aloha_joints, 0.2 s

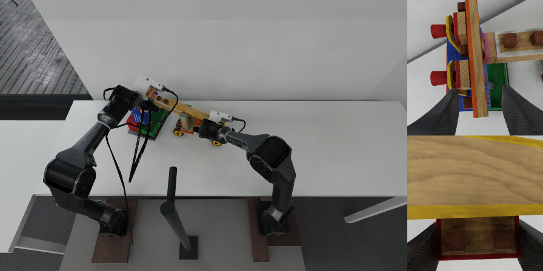R joints 45 108 -71 -36 49 82, 349 -87 82, 46 -15 -87, -29 -96 1, 63. L joints -20 88 -81 15 53 -3, 398 198 245, 62 3 -79, -31 -91 -28, 38. Camera -175 -37 889, 54 0 -84, 0 -100 0
[-0.342, 1.533, -1.422, 0.269, 0.921, -0.060, 0.42, 0.783, 1.887, -1.235, -0.628, 0.849, 1.429, 0.69]

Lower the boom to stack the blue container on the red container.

[-0.304, 1.582, -1.447, 0.251, 0.775, -0.029, 0.36, 0.808, 1.928, -1.307, -0.607, 0.888, 1.454, 0.64]
